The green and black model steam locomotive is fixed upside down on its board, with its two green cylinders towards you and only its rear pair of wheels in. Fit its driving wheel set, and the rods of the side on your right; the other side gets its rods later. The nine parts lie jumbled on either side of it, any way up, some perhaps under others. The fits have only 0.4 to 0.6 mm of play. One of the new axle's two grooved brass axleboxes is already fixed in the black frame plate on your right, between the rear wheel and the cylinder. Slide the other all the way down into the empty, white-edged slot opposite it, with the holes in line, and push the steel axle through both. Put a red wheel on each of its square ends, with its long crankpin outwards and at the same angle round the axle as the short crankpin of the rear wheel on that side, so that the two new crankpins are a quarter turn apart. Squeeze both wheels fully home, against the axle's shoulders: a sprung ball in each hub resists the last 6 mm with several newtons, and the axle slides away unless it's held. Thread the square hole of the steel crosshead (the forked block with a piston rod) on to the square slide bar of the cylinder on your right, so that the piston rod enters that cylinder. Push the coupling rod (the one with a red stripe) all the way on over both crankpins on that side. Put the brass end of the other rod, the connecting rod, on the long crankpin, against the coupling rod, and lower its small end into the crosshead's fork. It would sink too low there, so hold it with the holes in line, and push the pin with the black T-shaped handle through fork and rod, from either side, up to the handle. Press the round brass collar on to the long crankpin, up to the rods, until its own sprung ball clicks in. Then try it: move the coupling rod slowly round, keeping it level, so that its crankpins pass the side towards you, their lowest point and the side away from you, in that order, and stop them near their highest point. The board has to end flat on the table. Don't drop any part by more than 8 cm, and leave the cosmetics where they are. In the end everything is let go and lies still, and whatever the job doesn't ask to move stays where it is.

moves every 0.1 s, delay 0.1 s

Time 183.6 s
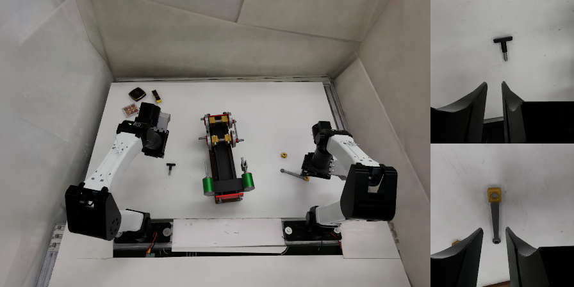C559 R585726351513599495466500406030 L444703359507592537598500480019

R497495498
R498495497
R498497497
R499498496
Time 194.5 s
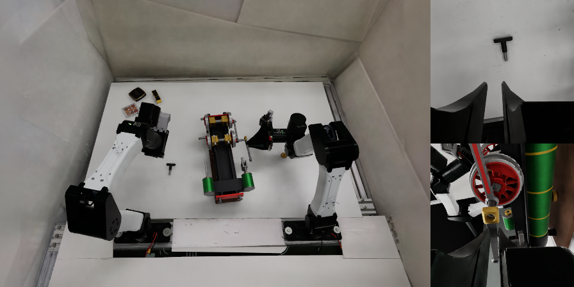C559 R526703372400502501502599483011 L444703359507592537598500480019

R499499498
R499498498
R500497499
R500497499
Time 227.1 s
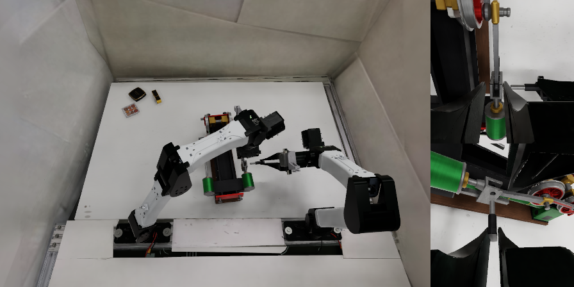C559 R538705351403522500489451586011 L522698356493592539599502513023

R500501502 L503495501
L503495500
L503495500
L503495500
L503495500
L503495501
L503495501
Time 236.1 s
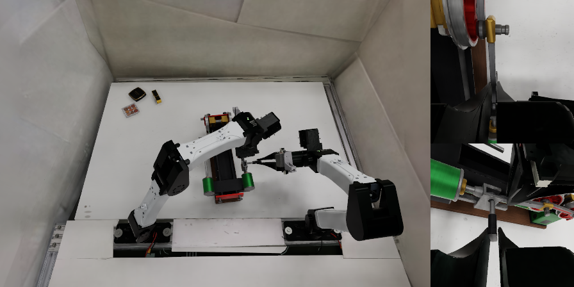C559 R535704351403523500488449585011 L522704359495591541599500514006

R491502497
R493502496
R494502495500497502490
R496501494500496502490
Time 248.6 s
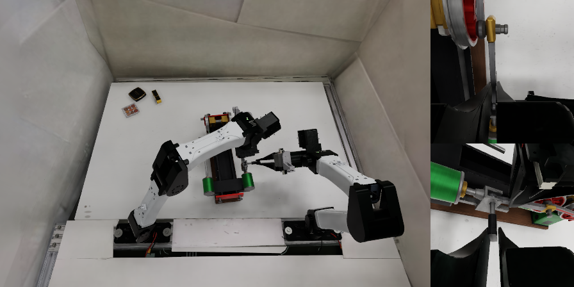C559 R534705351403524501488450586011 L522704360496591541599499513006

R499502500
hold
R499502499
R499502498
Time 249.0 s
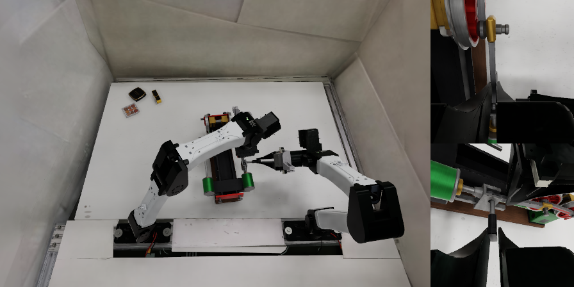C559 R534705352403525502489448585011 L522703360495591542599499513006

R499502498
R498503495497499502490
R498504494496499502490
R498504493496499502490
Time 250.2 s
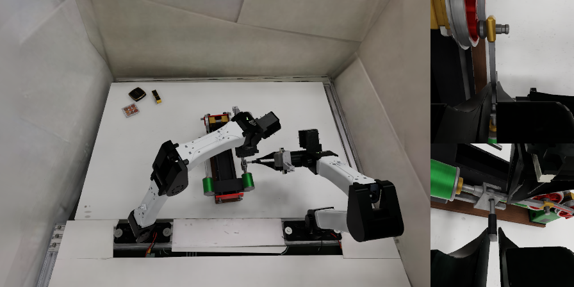C559 R534705352403524502489449585011 L522703360495591542599499513006

R499499497
R499499498
R499499498
R499499498
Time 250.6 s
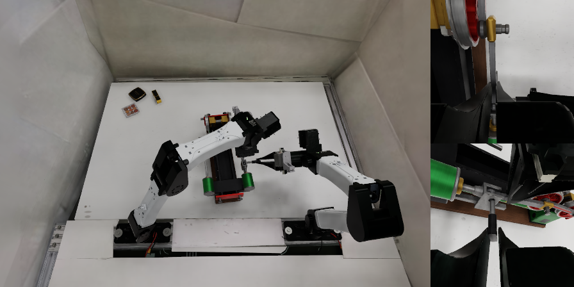C559 R534705352403524502489449585011 L522703360495591542599499513006

R500499498
hold
hold
hold
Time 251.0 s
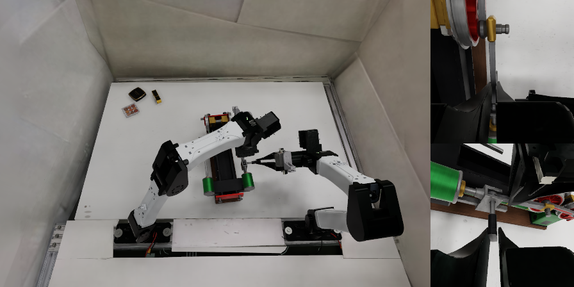C559 R534705351402522501489450586011 L522703360495591542599499514006

hold
hold
hold
R498501501
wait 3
R493501500
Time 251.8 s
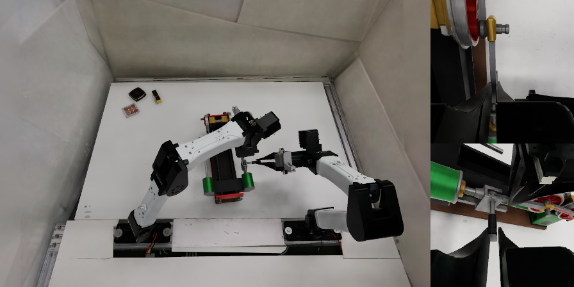C559 R534705351402522501489449586011 L522703360495591542599499514006

R491500500
R491500501
R495499502
R496499503502500498490
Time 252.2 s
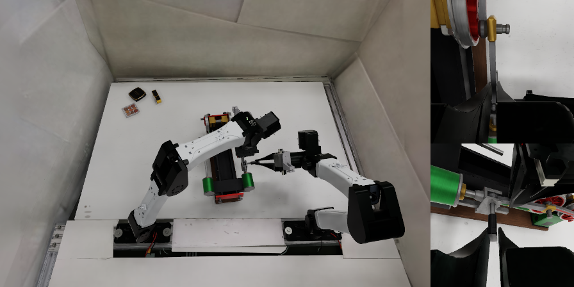C559 R533705350402521501491452587011 L522703360495591542599499514006

R498499503503500498490
R499499503504500498490
R500499503504500498490
R501499503504500498490
R503499503503500498490
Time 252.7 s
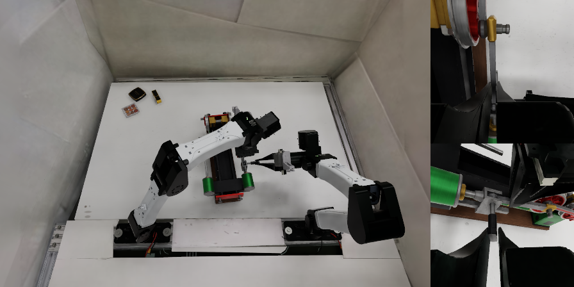C559 R533705350402521501491451587011 L522703360495591542599499514006

R503498503503500498490
R504498503
R503499503
R502499503
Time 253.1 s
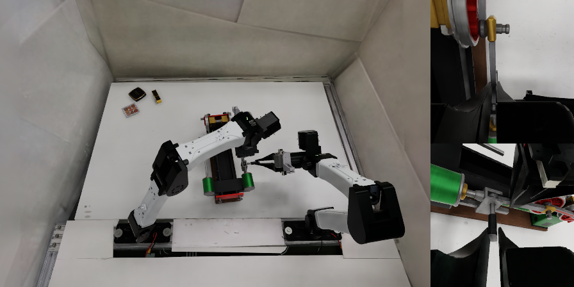C559 R533705350402522500489449585011 L522703360495591541599499514006

R500499503
R499499503
R500500500500500500490
R500500500
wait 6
R501499500500500499490
R503499500500500498490
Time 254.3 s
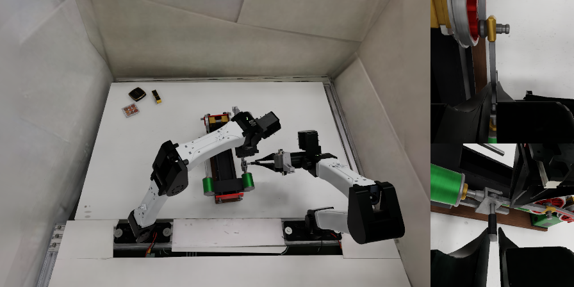C559 R533705350402522500489449586011 L522703360495591541599499514006

R502499501
R502499502
R502499503
R502499504
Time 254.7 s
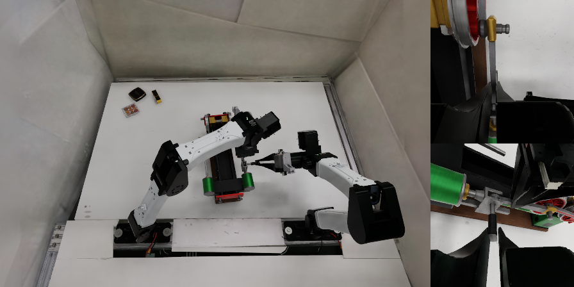C559 R533705350402522500488449586011 L522703359495591541599499514006

R502499504
R501499504
R501499504
R501499504
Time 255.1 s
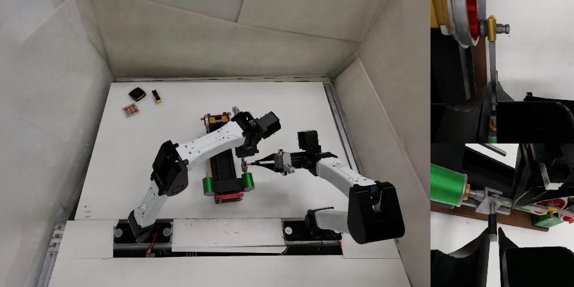C559 R534705350403522500488450586011 L522703360495591541599499514006

R501499504
R501499503
R501499503
R501499503
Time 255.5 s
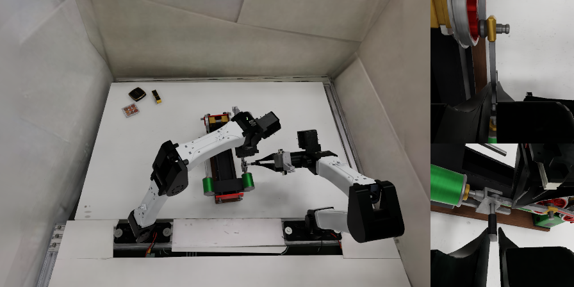C559 R534705350403523499488451586011 L522703360495591541599499514006

R501499503
R500500502
R500500502
hold
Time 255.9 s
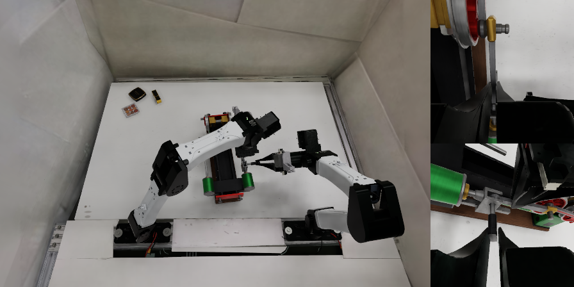C559 R534705350403523499488450586011 L522703360495591542599499514006

hold
hold
hold
hold
hold
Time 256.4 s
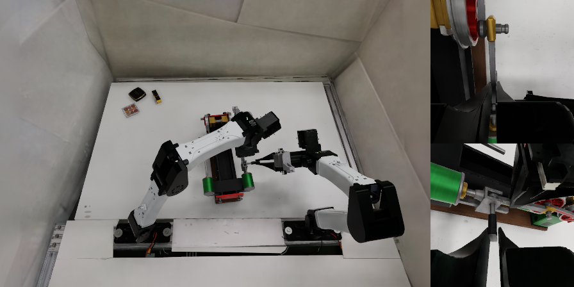C559 R534705351403524500488449585011 L522703360496591542599499514006

hold
hold
hold
R501500499 L500501499
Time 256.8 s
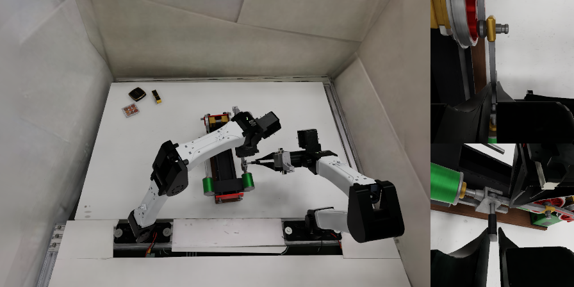C559 R534705351403524500488449585011 L522703360496591542599499514006

R502500500
hold
hold
hold
hold
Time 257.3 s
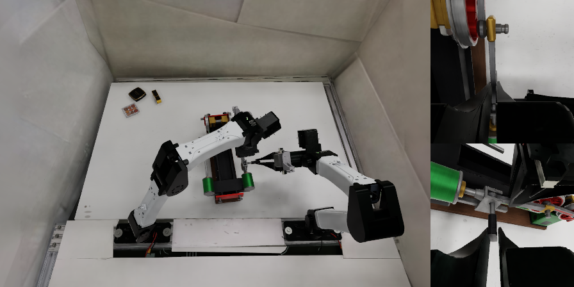C559 R534705351403524501488449585011 L522703360496591542599498514006

hold
hold
hold
hold
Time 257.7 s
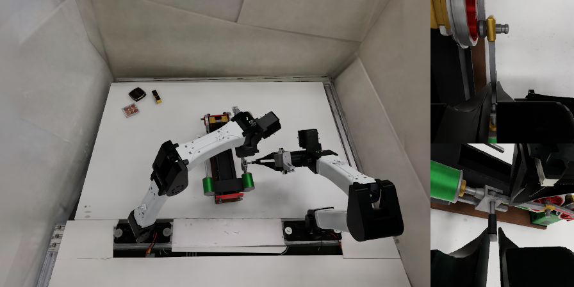C559 R534705351403524500488449585011 L522703360496591542599498514006

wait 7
R498500499
R498500499
R498500499
hold
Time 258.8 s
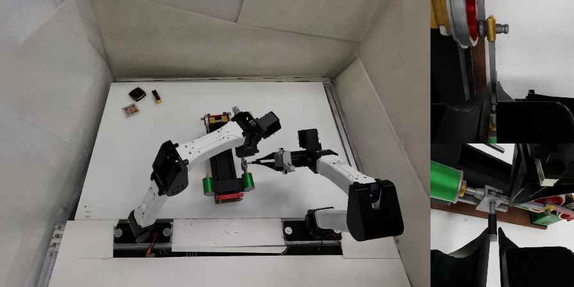C559 R534705351403524500488450586011 L522703360496591542599498514006

R492499499
R490499500
R490499500
R492499500
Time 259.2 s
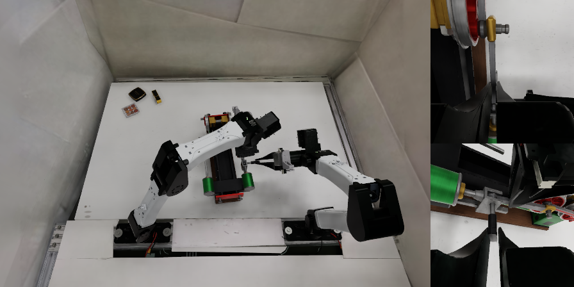C559 R533705351403523500488452587011 L522703360495591542599499514006

R494499500504500500490
R495499500505499499490
R496499499506499499490
R497499499506499499490
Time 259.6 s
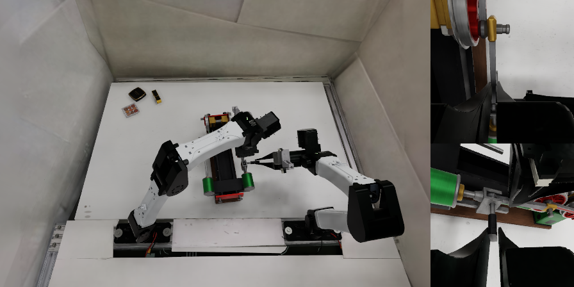C559 R533705351403523501490454588011 L522703360495591542599499514006

R498499499506499499490
R499499499506499499490
R499499500506499499490
R499498500505499499490
R499498500504499499490
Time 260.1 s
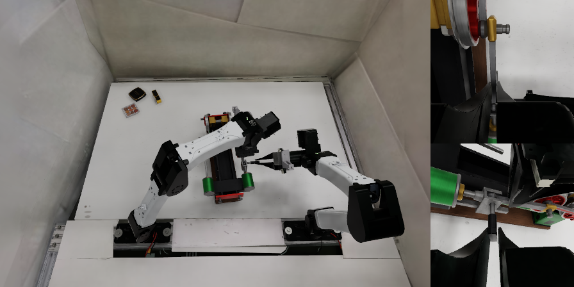C559 R533705351403523501489453587011 L522703360495591542599499514006

R499498500504499499490
R499498500503499499490
hold
R500500500500500500490
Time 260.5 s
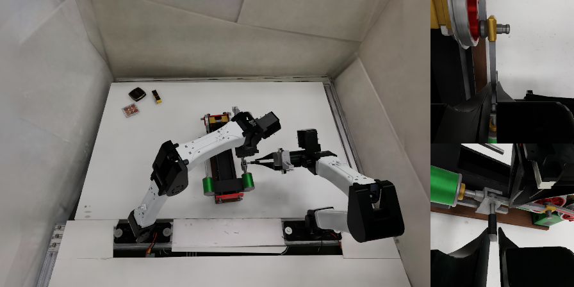C559 R533705351403523500489451587011 L522703360495591542599499514006

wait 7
R501499500501500499490 L500501500
R503499500502499499490 L500501500
R503499500
R502499500
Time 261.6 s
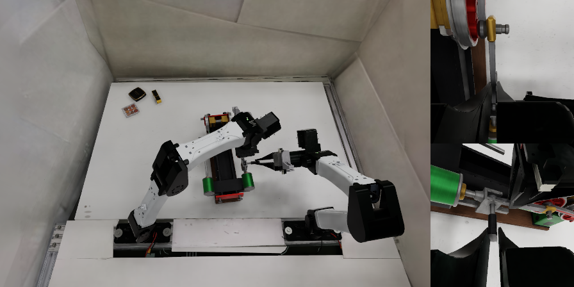C559 R533705350403524499488451586011 L522703360495591542599499514006

hold
hold
hold
hold
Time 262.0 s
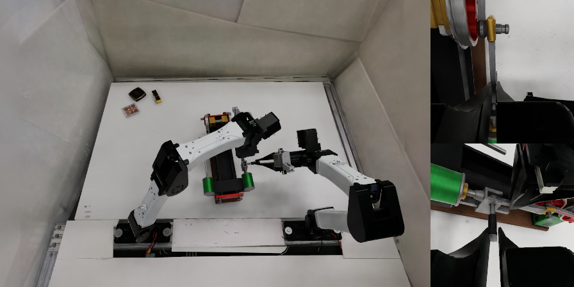C559 R534705350403524499487450586011 L522704360495591542599499514006

hold
hold
hold
hold
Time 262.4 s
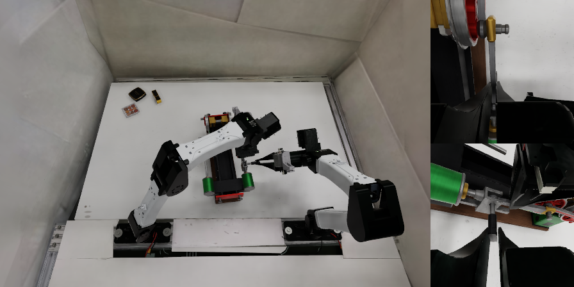C559 R534705350403524499487450586011 L522704360495591542599499514006

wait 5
R498499501
hold
hold
hold
R492499500
R491499500
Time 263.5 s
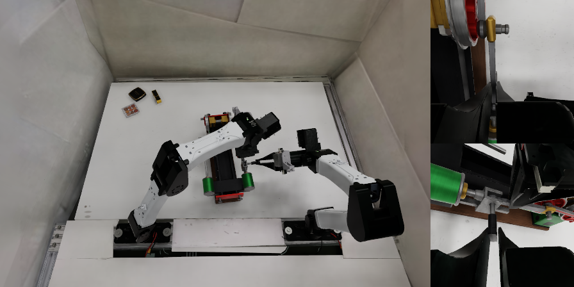C559 R534705350403524499487451586011 L522704360495591542599499514006

R490499501
R493498501504500500490
R494498501506499500490
R496498500508498499490
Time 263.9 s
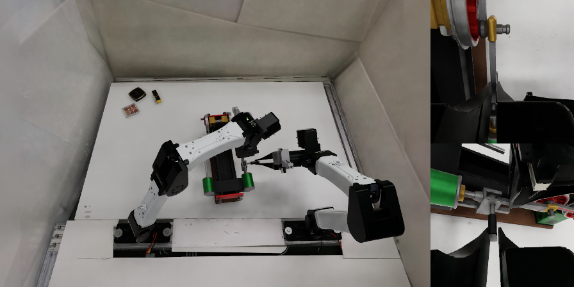C559 R533705351403524500489456589011 L522704360495591542599499514006

R498498500508498499490
R499498500508498499490
R500498500508498499490
R500498500507498499490
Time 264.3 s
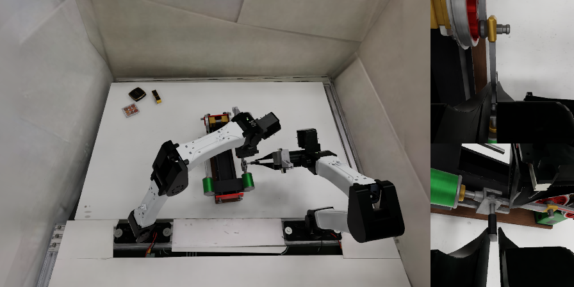C559 R533705351403524500489454588011 L522704360495591542599499514006

R500497500506499499490
R500497500504499499490
R500497500503499499490
R500497500503499499490
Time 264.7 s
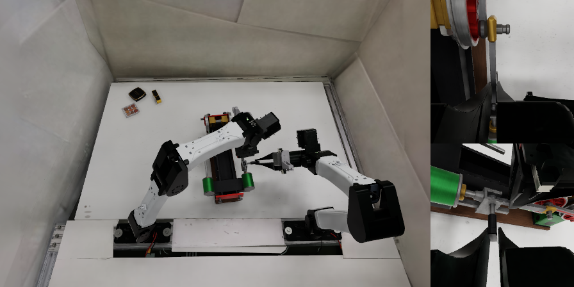C559 R533705351403524500488452587011 L522704360495591542599499514006

R500498500503499500490
R500498500
R500500500500500500490
hold
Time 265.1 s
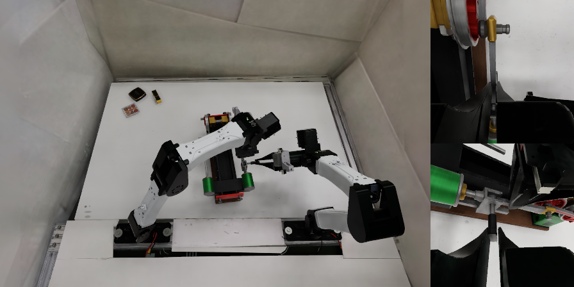C559 R533705351403524500487451586011 L522704360495591542599499514006

hold
hold
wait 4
L501500500500501500514
L501500499500501500513
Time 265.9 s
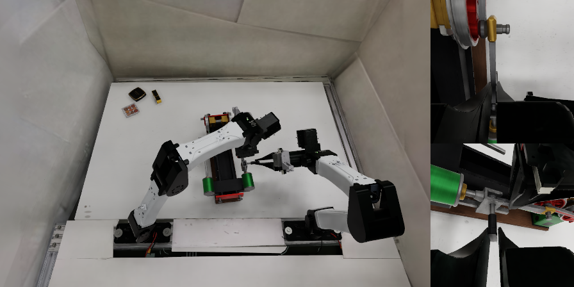C559 R533705351403524500487450586011 L522704359495591541599499514008

R498500499 L500500500500500500510
R496500499
R495499499 L499497500
R493499499 L499494498
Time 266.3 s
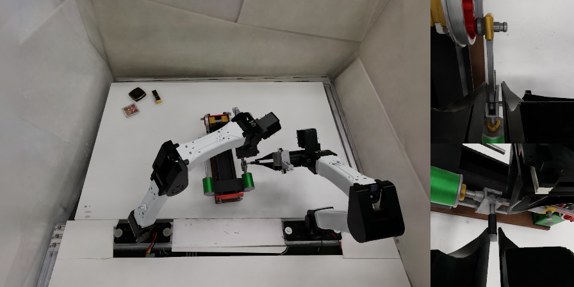C559 R533705351403524500488453588011 L523704359496591541599498513018

R492499499503499500490 L499492497
R491499499505499500490 L499489496
R492499499505499501490 L499489497
R493499499505499501490 L499490498
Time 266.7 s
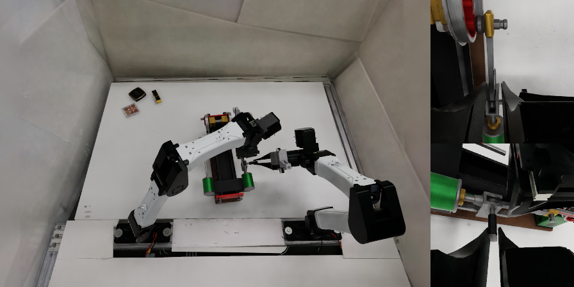C559 R531705350403525499487454588011 L523703359497591541599498513018

R493498499504499501490 L498493499
R492498499505499501490 L497495499
R492498499506499501490 L498495499
R495498499505499501490 L498495499
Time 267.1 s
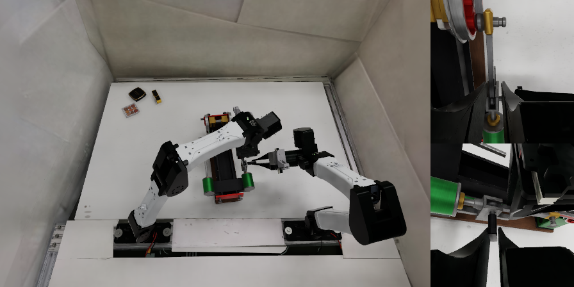C559 R530705350403525499487454588011 L523702358496591541599498513018

R497498500505499501490 L498495500
R497498500505499501490 L499497500
R497498500505499501490
R497498500505499501490 L498501501
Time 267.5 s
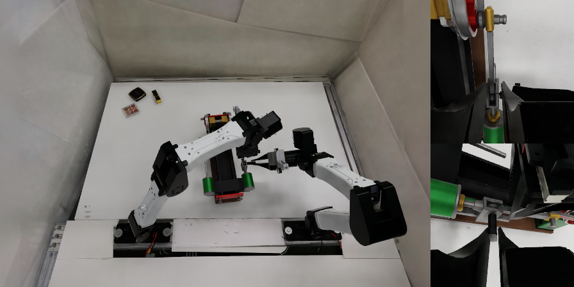C559 R530705350403525499487454588011 L523701358496591541599498513018

R498498500505499501490 L499501502
R498498500504499501490 L499501502
R498498500503499501490
R498498500
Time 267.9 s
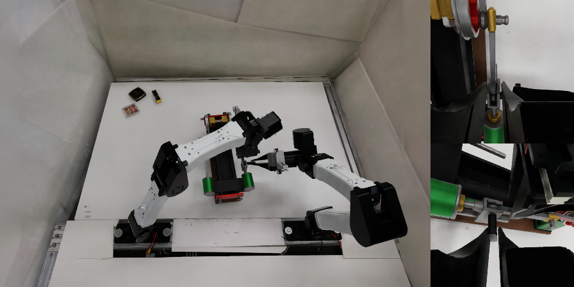C559 R529705350403525500488452587011 L522701358495591541599499514018

R498498500
R499498500
R498498500
R499498500501499501514 L498486494
R499498500501499501512 L496472489
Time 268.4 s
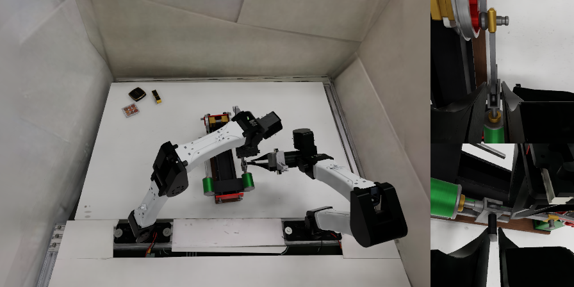C559 R529705350403525500488451586011 L522701358495591541599499514018

R499498500501500501511 L474469493
R503505499497501499500 L451472498
R506508500495502498500 L427487502498501503500
R509508501496502498500 L420491508498503501500
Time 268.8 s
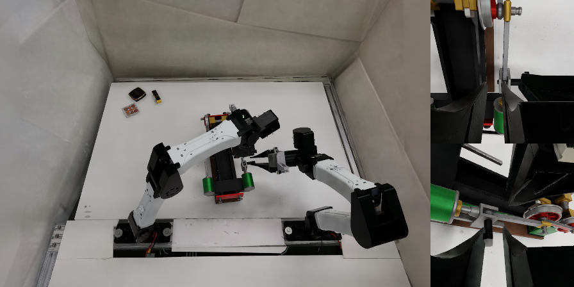C559 R528702350403523499487447584022 L511694355492591540599502514018

R511509501495502498500 L425497514498506498500
R513509501495502498500 L431505514497511497500
R514509502494502498500 L436511515496515497500
R514510502494502497500 L438513516496517497500
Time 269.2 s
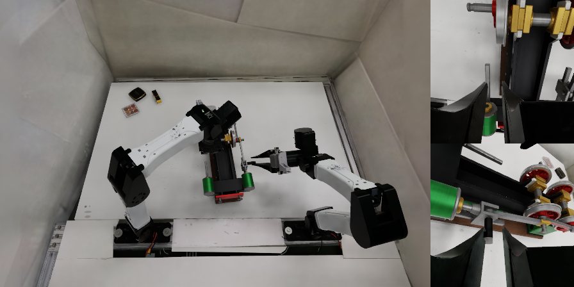C559 R530702350402522499487446583022 L484694358491592538599504514018

R514510502494502497500 L439513516497520497500
R514511502494502497500 L439514514498522496500
R514511502494502497500 L439515509500524496500
R513511501494502497500 L439516505501525496500
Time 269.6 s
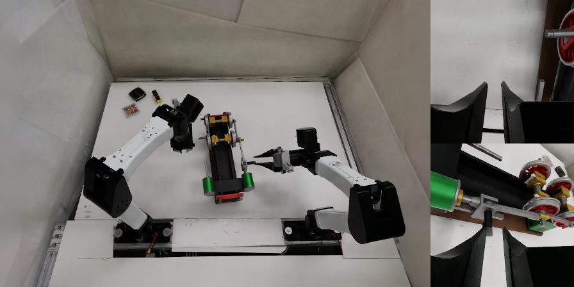C559 R533703352402522499487446583022 L461698362494594534600504505018

R512510500493502497500 L448515502504525496500
R511510497492502497500 L456514501505525496500
R512510497491502497500 L477510503505521496500
R512511497490502497500 L494506505505517496500
